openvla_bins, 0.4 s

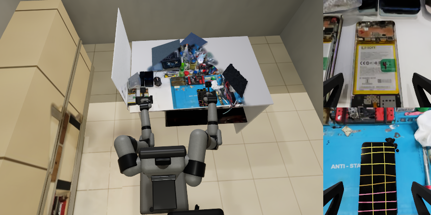R 345 -106 1416, -2 -22 98, 100 -5 1, 89. L -142 -78 1480, -5 -31 95, 100 -8 3, 90. Camera 1315, -1 -46 -89

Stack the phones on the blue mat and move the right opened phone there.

128 128 128 128 128 128 254 128 132 140 127 128 126 255
